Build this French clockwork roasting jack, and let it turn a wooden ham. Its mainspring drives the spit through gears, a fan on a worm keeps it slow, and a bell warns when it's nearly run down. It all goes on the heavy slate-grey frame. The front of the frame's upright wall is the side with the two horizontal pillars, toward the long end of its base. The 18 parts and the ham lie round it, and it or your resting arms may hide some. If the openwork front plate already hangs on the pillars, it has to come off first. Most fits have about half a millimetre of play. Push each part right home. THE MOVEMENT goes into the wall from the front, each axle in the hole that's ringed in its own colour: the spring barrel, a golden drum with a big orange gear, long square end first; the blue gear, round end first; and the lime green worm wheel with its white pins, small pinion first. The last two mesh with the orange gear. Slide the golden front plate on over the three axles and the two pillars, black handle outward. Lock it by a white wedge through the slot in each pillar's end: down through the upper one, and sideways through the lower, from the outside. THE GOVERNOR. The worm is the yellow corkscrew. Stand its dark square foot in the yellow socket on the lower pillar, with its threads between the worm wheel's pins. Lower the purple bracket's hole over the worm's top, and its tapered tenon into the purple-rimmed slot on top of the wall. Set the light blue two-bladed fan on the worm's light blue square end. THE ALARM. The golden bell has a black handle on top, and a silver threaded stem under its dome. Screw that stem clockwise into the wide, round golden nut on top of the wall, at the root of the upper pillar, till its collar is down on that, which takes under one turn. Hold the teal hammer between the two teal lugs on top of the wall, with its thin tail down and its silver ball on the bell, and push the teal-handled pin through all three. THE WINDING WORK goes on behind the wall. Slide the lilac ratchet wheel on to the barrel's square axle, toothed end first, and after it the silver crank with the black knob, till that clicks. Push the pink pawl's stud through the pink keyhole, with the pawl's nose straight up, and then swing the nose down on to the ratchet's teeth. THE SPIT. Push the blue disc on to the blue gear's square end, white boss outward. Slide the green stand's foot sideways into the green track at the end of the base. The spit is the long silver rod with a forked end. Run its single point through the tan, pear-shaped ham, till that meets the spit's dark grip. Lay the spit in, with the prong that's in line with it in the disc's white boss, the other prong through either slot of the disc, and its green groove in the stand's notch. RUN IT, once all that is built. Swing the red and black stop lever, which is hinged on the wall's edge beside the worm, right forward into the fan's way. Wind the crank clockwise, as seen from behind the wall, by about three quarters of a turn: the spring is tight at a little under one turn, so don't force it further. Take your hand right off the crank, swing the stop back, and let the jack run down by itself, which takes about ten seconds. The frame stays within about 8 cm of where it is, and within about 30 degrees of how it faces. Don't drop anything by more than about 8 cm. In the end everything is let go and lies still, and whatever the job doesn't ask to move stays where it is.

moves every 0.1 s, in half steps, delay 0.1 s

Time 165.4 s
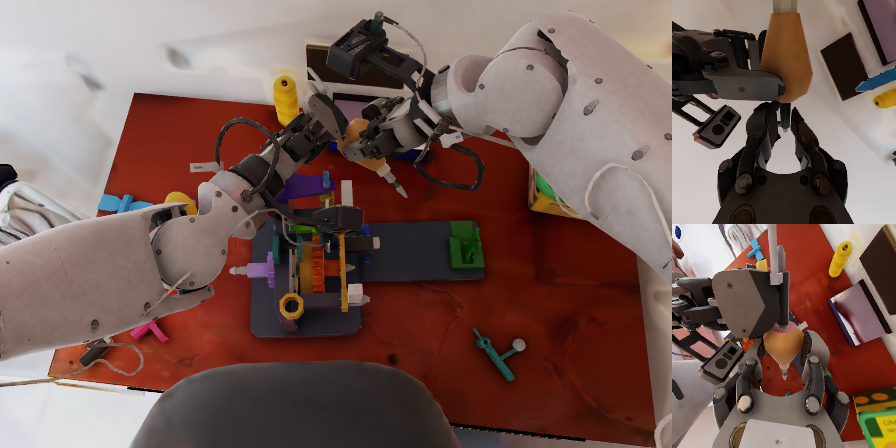C568 R508639338440578518554523581052e578580256 L500636346559511580455587521013e419573255

R494494505 L508500495
R494494503 L508502495
R494494503 L508502495
R494494503 L508502495
R494494503 L508502495
R491490507 L507502493
R485488510 L507502493
R483486512 L507502493
R487486509 L509502493
R489488507501502506490 L511502491
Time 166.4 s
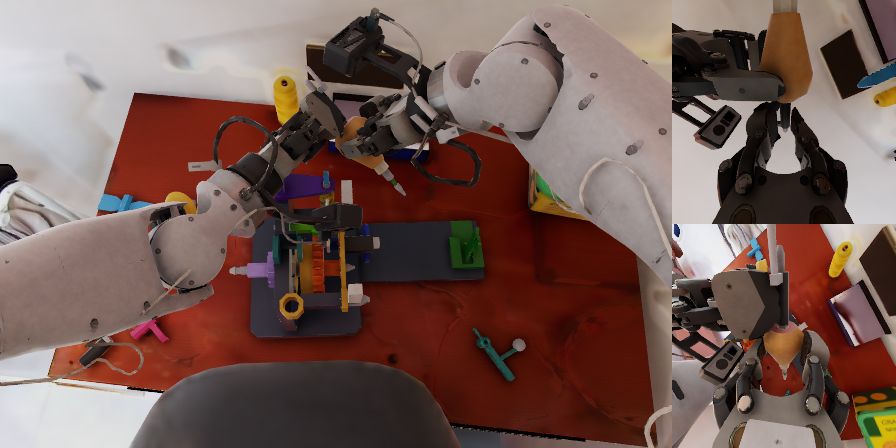C568 R507639339440578518554522581052e577580256 L499636346558511580455587521013e419573255

R490488505501502506490 L513502491
R490488505503502506490 L513502489
R490488505 L513502489
R490488505 L513502489
